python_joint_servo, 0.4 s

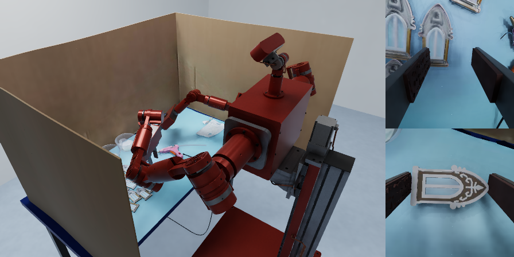R joints 153 -96 -108 -35 26 57 -14, 666 -102 39, 58 35 -74, 46 -89 -6, 79. L joints -140 -94 150 -74 -42 90 -75, 489 108 53, 9 -21 -97, 24 -95 22, 44. Camera -256 804 924, 49 -67 -56, -81 -59 0
right.servo_j([2.672, -1.672, -1.878, -0.614, 0.460, 0.990, -0.244])
right.gripper.move(0.079)
left.servo_j([-2.436, -1.648, 2.623, -1.284, -0.733, 1.569, -1.312])
left.gripper.move(0.044)

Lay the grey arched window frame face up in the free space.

right.servo_j([2.680, -1.694, -1.835, -0.567, 0.401, 0.965, -0.272])
right.gripper.move(0.068)
left.servo_j([-2.400, -1.705, 2.621, -1.274, -0.612, 1.641, -1.277])
left.gripper.move(0.043)
